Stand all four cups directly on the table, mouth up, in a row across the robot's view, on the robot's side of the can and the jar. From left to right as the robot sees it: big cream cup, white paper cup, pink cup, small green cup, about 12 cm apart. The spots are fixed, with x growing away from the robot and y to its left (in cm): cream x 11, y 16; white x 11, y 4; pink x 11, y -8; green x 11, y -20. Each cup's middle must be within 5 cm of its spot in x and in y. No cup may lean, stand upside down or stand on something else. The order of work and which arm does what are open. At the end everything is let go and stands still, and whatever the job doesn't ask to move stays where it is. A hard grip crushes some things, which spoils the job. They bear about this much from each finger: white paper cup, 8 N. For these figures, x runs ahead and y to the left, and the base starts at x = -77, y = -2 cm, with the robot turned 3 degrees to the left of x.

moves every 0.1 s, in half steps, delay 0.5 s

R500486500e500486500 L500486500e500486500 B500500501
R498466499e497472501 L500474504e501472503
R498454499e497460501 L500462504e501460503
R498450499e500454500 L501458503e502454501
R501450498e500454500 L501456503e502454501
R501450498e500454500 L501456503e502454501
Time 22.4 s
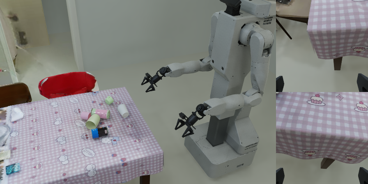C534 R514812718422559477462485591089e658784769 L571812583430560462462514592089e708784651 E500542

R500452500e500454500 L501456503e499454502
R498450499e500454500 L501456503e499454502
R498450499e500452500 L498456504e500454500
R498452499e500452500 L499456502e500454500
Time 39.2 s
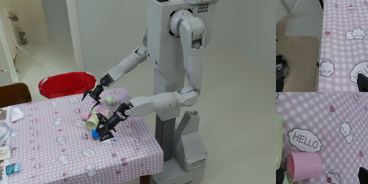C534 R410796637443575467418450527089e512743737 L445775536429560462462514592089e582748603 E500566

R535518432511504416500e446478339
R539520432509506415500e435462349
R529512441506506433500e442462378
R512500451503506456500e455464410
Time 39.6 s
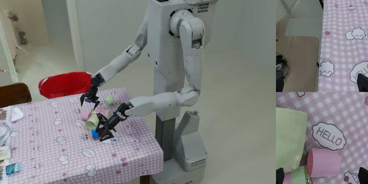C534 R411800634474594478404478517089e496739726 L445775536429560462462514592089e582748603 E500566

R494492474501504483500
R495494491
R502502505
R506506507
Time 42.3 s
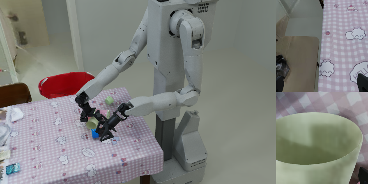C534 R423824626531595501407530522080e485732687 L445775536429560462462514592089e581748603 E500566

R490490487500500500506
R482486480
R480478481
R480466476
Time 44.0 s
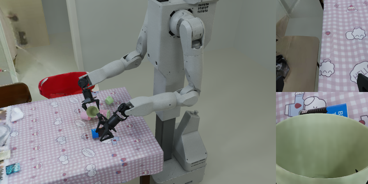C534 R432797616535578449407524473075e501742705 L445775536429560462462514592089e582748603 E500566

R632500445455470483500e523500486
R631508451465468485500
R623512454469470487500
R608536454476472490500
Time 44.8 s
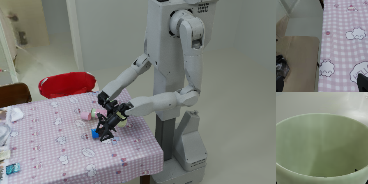C534 R481800599571526434431504428075e517746701 L445775536429560462462514592089e582748603 E500566

R491504501
R499496497
R499496497
R501496498
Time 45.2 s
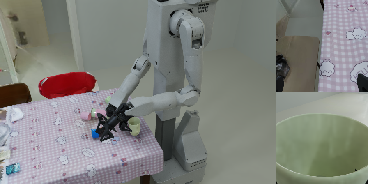C534 R497810592579517441440501420075e516745694 L445775536430560462462514592089e582748603 E500566

R501496498
hold
R498512499497498501500
R496528500497500503500
R494536498497500503500
R496534494e464480472
R495522491e465482479
R490510493
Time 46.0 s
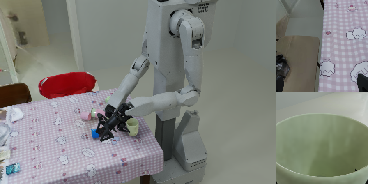C534 R496812593579517441440500420075e513744693 L445775536430560462462514592089e582748603 E500566

R487502499499502502515
R496498498500500500515
R498498499500500500511
hold
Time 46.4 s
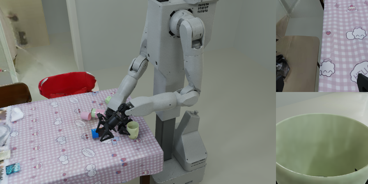C534 R497820593579517441440499420075e510742689 L445775536430560462462514592089e582748603 E500566

hold
hold
hold
R490486509
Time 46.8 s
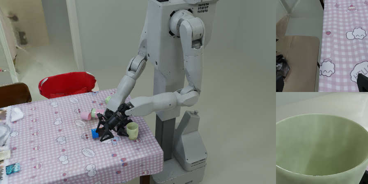C534 R494820592578517440440497420088e507741687 L445775536430560462462514592089e582748603 E500566

R479476519
R455458544503504503500
R434452574508508506500e484512621
R436464621517516511500e495514676
R444480654526522515500e509506706
R461484664529526519500e529500710
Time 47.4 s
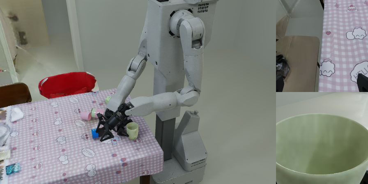C534 R493817592579517441441496420089e507742691 L445775536430560462462514592089e582748603 E500566

R474490643525522517500e532492676
R476488648527524518500e536482678
R479490621522518514500e529480638
R479490628525520517500e529470638
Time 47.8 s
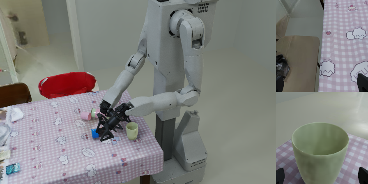C534 R482810604573524436435498424089e507744710 L445775536430560462462514592089e582748603 E500566

R487494592519514512500
R489494597519516512500
R492496570514512508500
R489486587517514511500
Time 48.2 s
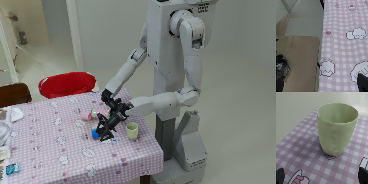C534 R477808625562539432425501433089e511743734 L445775536430560462462514592089e582748603 E500566

R489498571516512509500
R482490599518516514500
R479496621521518513500
R481486631521518513500
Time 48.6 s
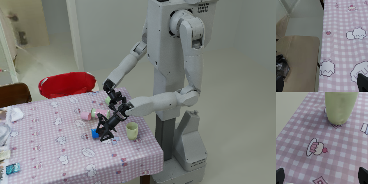C534 R474806641549552430418501443089e515738754 L445775536430560462462514592089e582748603 E500566

R489498613518512508500
R496498572512506503500
R506496526
R503494503
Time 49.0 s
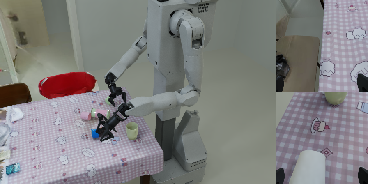C534 R469804657536563431412498453089e518732768 L446775536430560462462514591089e582748603 E500566

R500496500
R500496500
R500496500
R500496500
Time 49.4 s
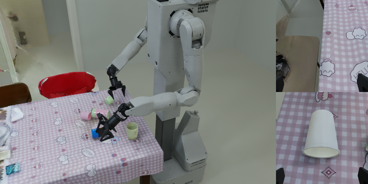C534 R467805675530571436409501458089e521724780 L445775536430560462462514592089e582748603 E500566

R500496500
R500496500
R500496500
R498496499
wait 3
R504506491
R507516483
R516538463499502502500
R522558448
R526564444
R521560446
R508544460
R504532469
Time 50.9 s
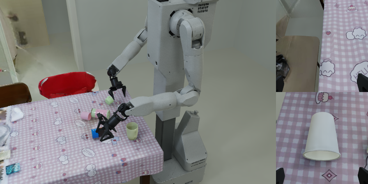C534 R468808672529571436409500459089e522726777 L445775536430560462462514592089e582748603 E500566

R503524477
R503524482
R502512490
R503502493
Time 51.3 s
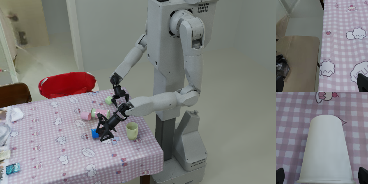C534 R474821662530570435409501459089e524733769 L445775536430560462462514592089e582748603 E500566

hold
hold
hold
R498498499500500500479
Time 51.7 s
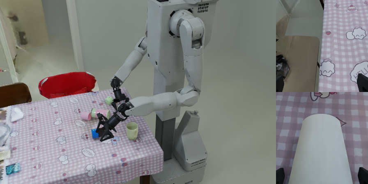C534 R474825660529571435408501460089e524735765 L445775536430560462462514592089e582748603 E500566

R498498499500500500479
R500496500500500500489
hold
hold
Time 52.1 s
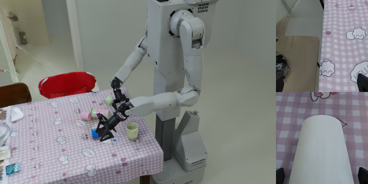C534 R474825659529570435409500459089e524735764 L445775536430560462462514592089e582748603 E500566

hold
R500480500
R501464498501498503500
R503450493504480521500
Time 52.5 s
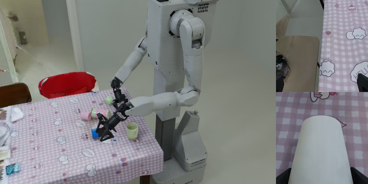C534 R474825659529570435409500459069e524735764 L445775536430560462462514592089e582748603 E500566

R500446494510464539500
R502450486511454550500
R500452470512450555500
R494460458510446559500
R497466451508446558500
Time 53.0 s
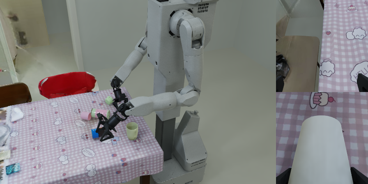C534 R473820657528572437411495455069e523734766 L445775536430560462462514592089e582748603 E500566

R499472450508446558500
R503474447508448558500
R501476446511448557500
R501476446511448557500
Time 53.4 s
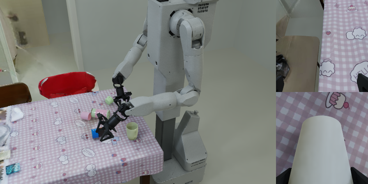C534 R476814654518587454439473426069e516731769 L445775536430560462462514592089e582748603 E500566

R502474438509446556500
R503474436509446556500
R503480436511446557500
R504482434509448556500
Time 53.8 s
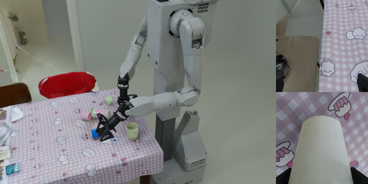C534 R477811645496593464486464408069e509731765 L445775536430560462462514592089e582748603 E500566

R505490432508452553500
R503500436508456549500
R500504448506470533500
R499502456504484517500
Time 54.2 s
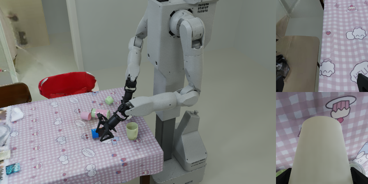C534 R479809634473590465535476410069e503733758 L445775536430560462462514592089e582748603 E500566

R495498476501494507500
R497496488
R498496499
hold
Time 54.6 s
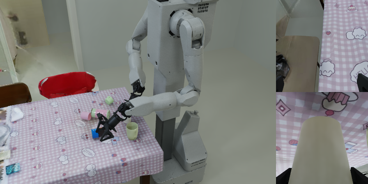C534 R482809623456580459566498425069e499735750 L445775536430560462462514592089e582748603 E500566

hold
R500512504
R500526506
R500536506
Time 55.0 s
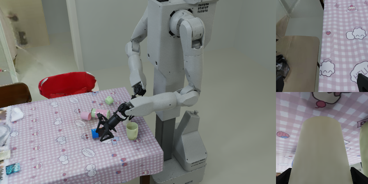C534 R481809619455579458568500427069e497736746 L445775536430560462462514592089e582748603 E500566

R500534504
R503524499
R504514495
R504504495498500499521
R503498497498500499521
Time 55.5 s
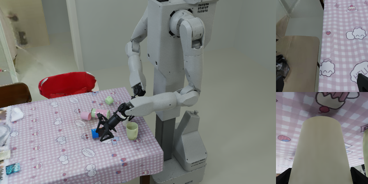C534 R480813621455579459568501427069e497736746 L445775536430560462462514592089e582748603 E500566

R503498499500500500513
hold
hold
R503496497
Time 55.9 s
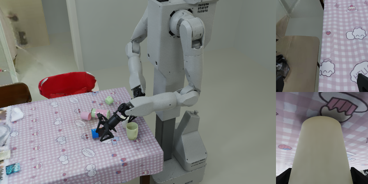C534 R479817621455579459568501427077e498736745 L445775536430560462462514592089e582748603 E500566

R503498499
R507482503
R511468509
R514434519499506493500
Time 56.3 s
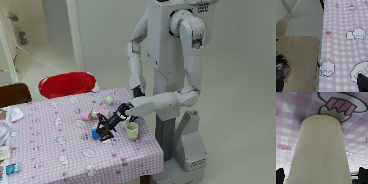C534 R480817621455579459568501427089e498736745 L445775536430560462462514592089e582748603 E500566

R508412532501510487500
R454428537500526478500
R404454533502540470500
R366480530505550472500
R361490526507550477500
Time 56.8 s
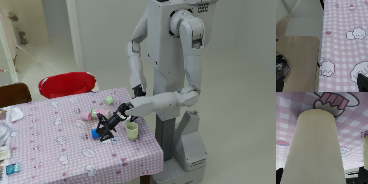C534 R483811621455579458567499426089e498736747 L445775536430560462462514592089e582748603 E500566

R373500524513550479500
R383498516515550480500
R383494509519550482483
R375492508522552483483
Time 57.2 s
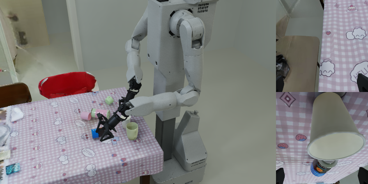C534 R468801628462588470545489411089e496734749 L445775536430560462462514592089e582748603 E500566

R368492509527550488490
R369494508530546486500
R378498505528538486500
R386500504524532489500
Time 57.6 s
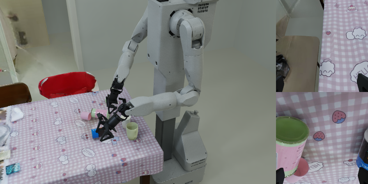C534 R444803635469595495510498401082e491735739 L445775536430560462462514592089e582748603 E500566

R415498501518520493500
R444498498511512494500
R474494494503504497500
R494498498
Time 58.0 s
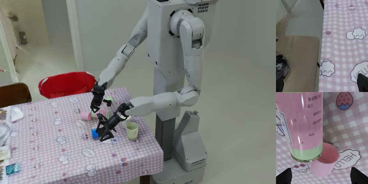C534 R419805639481595524479520404071e483734720 L445775536430560462462514592089e582748603 E500566

hold
hold
hold
hold
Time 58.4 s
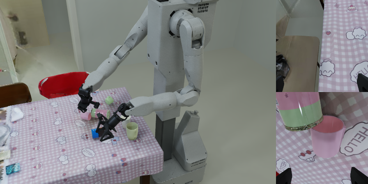C534 R405804639487593534469529409071e476729706 L445775536430560462462514592089e582748603 E500566

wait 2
R501514503
R500532504
R497560512
R498574514502502501500
R498560514
R497540512
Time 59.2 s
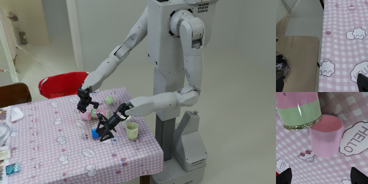C534 R406804639488593534470529409071e476729705 L445775536430560462462514592089e582748603 E500566

R494528508
R494526508
R494524508
R493522506
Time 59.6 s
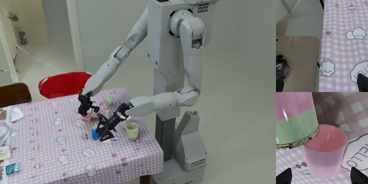C534 R406819643489593535469530410071e477730703 L445775536430560462462514592089e582748603 E500566

R497512501500500500482
R499502497500500500482
R498494495500500500490
R498496495500498500494
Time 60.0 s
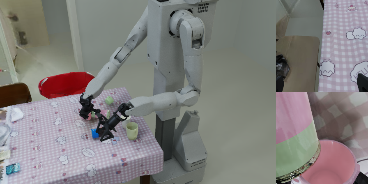C534 R406825646489593535469530410071e478730701 L445775536430560462462514592089e582748603 E500566

R500496496500498500494
R500496496500500500494
R486490496497500501504
R473486497
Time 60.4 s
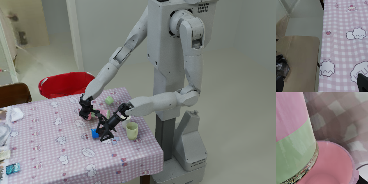C534 R405827646488593535469530410059e478730699 L445775536430560462462514592089e582748603 E500566

R468476499
R469464502
R481442499491504496500
R491424496480506491500
R494406508465514485500
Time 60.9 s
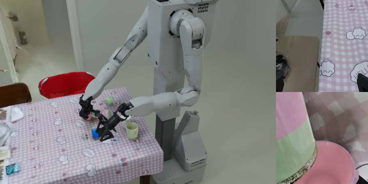C534 R404827646488593535470530410059e477729699 L445775536430560462462514592089e582748603 E500566

R499398519454520481500
R528418521445526477500
R560446523443526476500
R597480522443528476500e578534618
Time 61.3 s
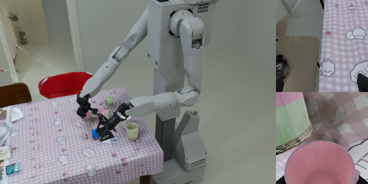C534 R402817642492596527469524408059e475728703 L445775536430560462462514592089e582748603 E500566

R607502519451528477500e588534605
R588506518464522483500e576524578
R579502514466522483500e577522565
R560498512475518487500
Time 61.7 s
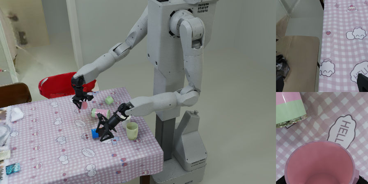C534 R403797642508599489455494411059e478730720 L445775536430560462462514592089e582748603 E500566

R560500512475520487500
R552494507477518488500
R562494507473520486500
R560502512480518485500
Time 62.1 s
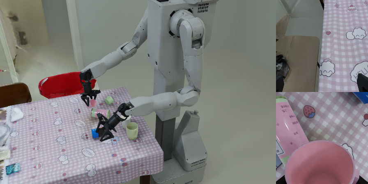C534 R421799643517590459440477424059e492736736 L445775536430560462462514592089e582748603 E500566

R571504511475520483500
R561500509478518484500
R567496506477522484500
R565498506481518483500
